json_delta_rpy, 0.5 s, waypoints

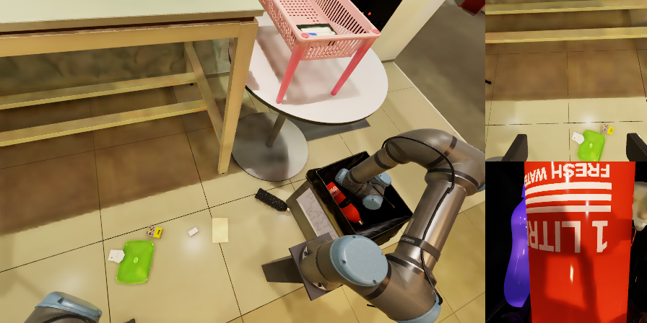R 191 -862 240, -3 17 -99, 27 -95 -17, 72. L 371 439 1053, 48 0 -88, -2 -100 -1, 88. Camera 86 -14 1394, 40 -29 -87, -34 -93 15

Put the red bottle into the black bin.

{"right": {"position": {"x": 1.4, "y": -5.9, "z": -121.9}, "rotation": {"roll": -2.9, "pitch": 0.1, "yaw": -11.3}, "grip": 0.49}}
